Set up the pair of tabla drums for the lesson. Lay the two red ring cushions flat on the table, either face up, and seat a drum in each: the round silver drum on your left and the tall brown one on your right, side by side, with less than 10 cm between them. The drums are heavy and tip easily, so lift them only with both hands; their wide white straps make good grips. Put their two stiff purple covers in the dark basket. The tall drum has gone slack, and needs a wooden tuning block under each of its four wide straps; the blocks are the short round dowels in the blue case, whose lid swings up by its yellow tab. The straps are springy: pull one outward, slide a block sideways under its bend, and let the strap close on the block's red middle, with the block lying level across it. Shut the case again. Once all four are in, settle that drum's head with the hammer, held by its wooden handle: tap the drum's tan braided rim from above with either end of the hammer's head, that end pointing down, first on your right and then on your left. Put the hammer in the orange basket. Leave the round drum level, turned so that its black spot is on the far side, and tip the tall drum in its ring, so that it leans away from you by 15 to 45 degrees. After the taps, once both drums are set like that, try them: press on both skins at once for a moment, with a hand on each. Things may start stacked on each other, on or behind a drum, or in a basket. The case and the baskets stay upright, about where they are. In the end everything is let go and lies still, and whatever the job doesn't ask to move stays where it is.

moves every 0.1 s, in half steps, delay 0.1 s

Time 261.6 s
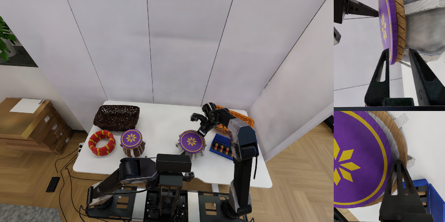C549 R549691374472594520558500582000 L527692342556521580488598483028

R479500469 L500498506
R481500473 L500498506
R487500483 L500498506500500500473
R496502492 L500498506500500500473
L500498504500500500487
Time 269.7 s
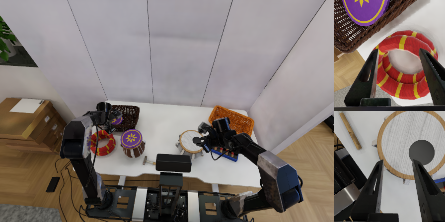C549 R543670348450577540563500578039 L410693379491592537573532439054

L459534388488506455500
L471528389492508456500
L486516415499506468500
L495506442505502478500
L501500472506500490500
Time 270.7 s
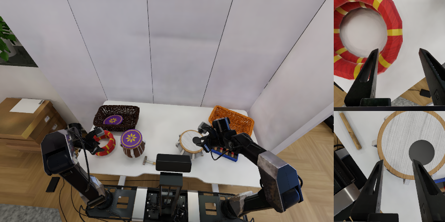C549 R543670348450577540563500578039 L405699353530590532571501430054

L508526510
L517542513
L521552515
L521548511
L516538507
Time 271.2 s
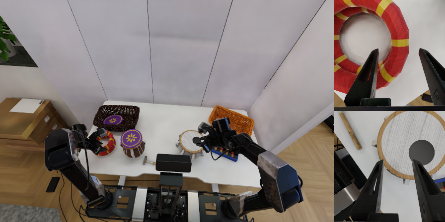C549 R543670348450577540563500578039 L407706357529589534573502431054

L512528505
L510522506
L508514502498502498460
L506508500498502498460
L504504500498500500461
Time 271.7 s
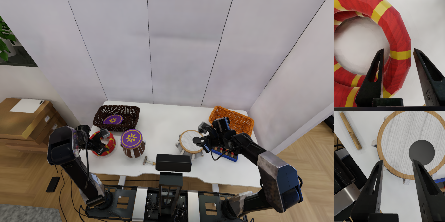C549 R543670348450577540563500578039 L408711358530589533572502431033

L502504500498500500476
L504504500500502500476
L504502500500502500476
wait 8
L502482500
L502462500
L506428506496500502490
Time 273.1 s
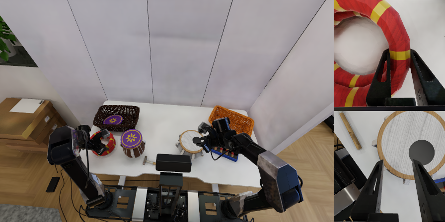C549 R543670348450577540563500578039 L409710357531590531572499431025

L509394520500498506490
L525376531505500512490
L541374530503500514490
L567386529507506514490
L582396532511510516490
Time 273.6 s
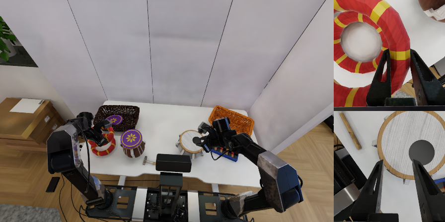C549 R543670348450577540563500578039 L415688359524594525574499433025

L600416531515516511490
L612430533518520507490
L617450529520520505490
L621462528520520503490
L625474526518520499490
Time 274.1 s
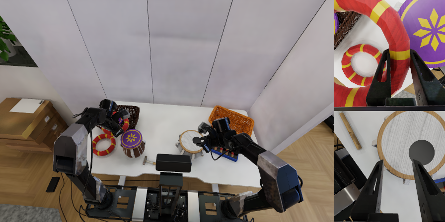C549 R543670348450577540563500578039 L440673366520593532566511426025

L627482526518518497490
L627494524516512495490
L629500520514508495490
L625514514512504495490
L625526510510500494490
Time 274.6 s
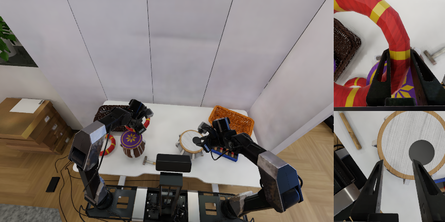C549 R543670348450577540563500578039 L470673371524589539560518422025

L616544499504496492490
L610556489498494490490
L595570476494492490490
L585580468492492492490
L568588459490492492490
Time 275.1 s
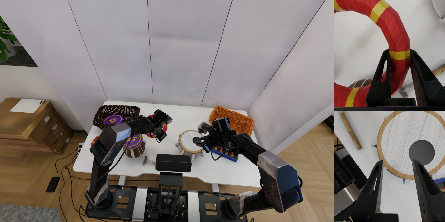C549 R543670348450577540563500578039 L496688368528588539567511426025

L560592455488492493490
L534594458490494494490
L518594463492496496490
L497578476
L489564488
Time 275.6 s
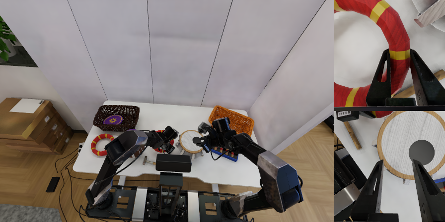C549 R543670348450577540563500578039 L506711358530590532572501431025

L490540498
L490528502
L494516504
L496512504
L498504506
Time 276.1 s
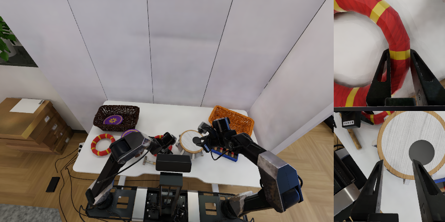C549 R543670348450577540563500578039 L504722356530590531572500430025

L500498506
L500496506
L500496506
L500496506
L500496506
L498496504
L498496504
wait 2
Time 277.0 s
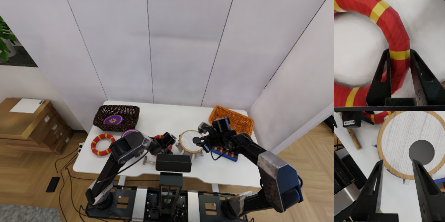C549 R543670348450577540563500578039 L504722357530590532572500430025

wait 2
L500500500500500498524
L500498500500500498524
L500498500500500500519
hold
R484500511500496502500 L496482492
R469498519500490502500 L491460488
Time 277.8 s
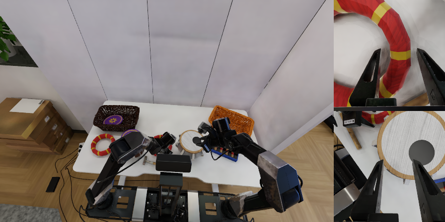C549 R542670348450577540563500578039 L503721357530590532572500431048

R438502535500478502500 L486430467498510502500
R416506542498470502500 L482414449496520504500
R398516545496466504500 L468420421492540508500
R390522541496464506500 L461434400489556513500
R385528535498464506500 L440440403489558513500
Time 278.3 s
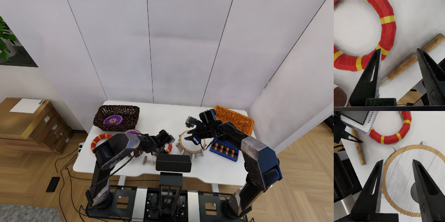C549 R525670357440575528544502590039 L497706345530593522556501417048

R385534529498464506500 L424438411490558508500
R387540521500464504500 L409430446496544500500
R387546519504464502500 L399426475502530494500
R388552511504464502500 L390428505506514490495
R388558505502464504500 L389432519508504490495
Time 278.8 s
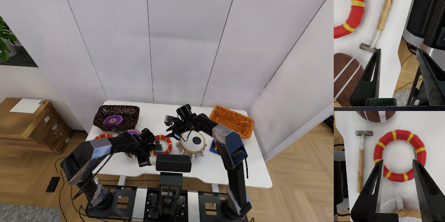C549 R497678363431572509514501599039 L477690330533594505515500401047

R400560495500468506500 L383446531508492490500
R409558490500472506500 L382454537505486488500
R435544489500480504500 L378468546501480486500
R455530490500486502500 L376480550497476486500
R480516493500494500500 L385510563493480482500
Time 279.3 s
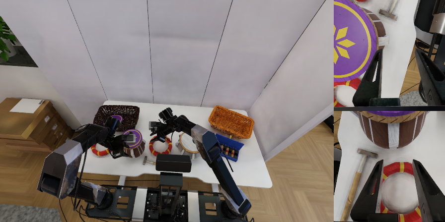C549 R477690362428569494491500600039 L448678337543590510517503402043

R492504498 L397534575489486478500
L423562578489498478500
L445574575495508478500
L460554548503512478500
L463530526509510480500
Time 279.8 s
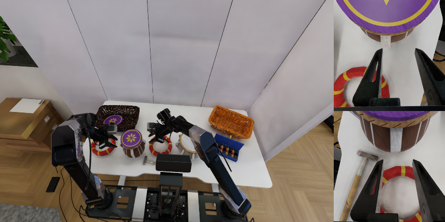C549 R475692362428569492489500599039 L430688354558581507515498401043

L476510509506504490500
L490504504
hold
hold
hold
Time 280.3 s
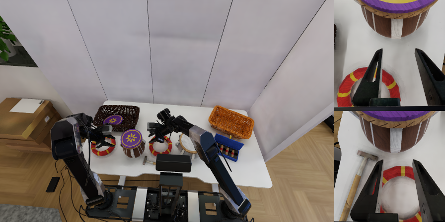C549 R475691362428569492489500599039 L425690356563577509512501401043

hold
hold
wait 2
R486510497 L512514501
R474522493 L526528505
R466530492 L536536504
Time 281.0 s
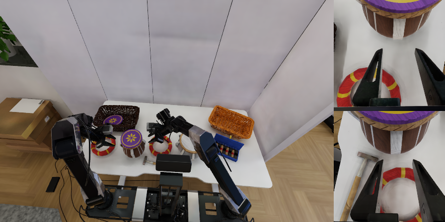C549 R473692362427568493489499599039 L426692357563577509513501401043

R468536491 L536538502
R476528497 L528530499
R482520497 L522522497
R492508500500498500460 L512512499500502498460
R496504500500498500460 L506506498500502498460
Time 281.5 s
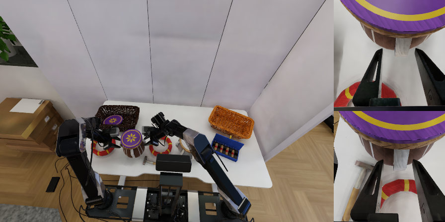C549 R467697360428569492489500599032 L433698358564577509512501401036

R500502502500500500475 L502502498500500500472
R500504500498500500485 L500502502502500500486
R502504500498500500485 L500502502502502500486
R502504500500500500485 L500500502502500500486
hold
hold
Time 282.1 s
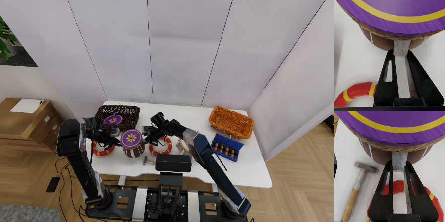C549 R467697360427568492489499599015 L433699357564576508512500401015

hold
hold
R500480498500506500490 L502480504500506500490
R502460496500512500490 L502460508500512500490
R504430490500518500490 L505432512500518500490
R501400488504520504490 L509406518504522496490
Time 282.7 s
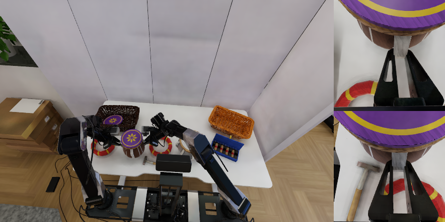C549 R467696359429570494494503600015 L432697357563578502506497400015

R516390493506520506490 L525398527508520496490
R534396496506518506490 L541406528506518496490
R560424503504512506490 L567436525504512496490
R579450510504504504490 L585460524504506496490
R589468516 L595478522504502496490
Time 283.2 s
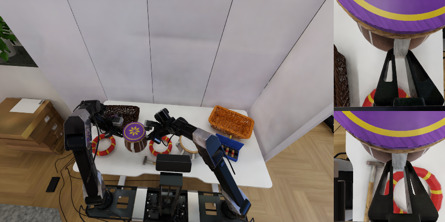C549 R476681358429570505509502600015 L441680362563578492491497400015

R589472518504500504490 L595482522506502496490
R589472520504502506490 L595482520506502496490
R589472520504502506490 L595482520508502496490
R585476518506502506490 L591488520508502496490
R581482516504502506490 L587492522506504494490
